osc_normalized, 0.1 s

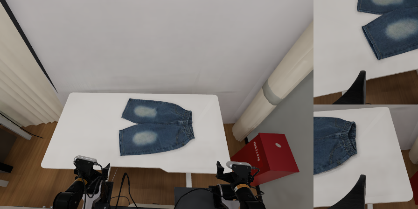R 99 -309 290, 80 0 -60, -4 -100 -5, 85. L 87 289 278, 72 -10 -69, -15 -99 -2, 86. Camera -106 -8 1071, 56 4 -83, 4 -100 -2

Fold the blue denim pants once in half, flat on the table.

[0.070, 0.030, 0.021, -0.084, 0.064, 0.114, 0.11, 0.071, -0.007, -0.011, 0.049, 0.060, -0.067, 0.10]
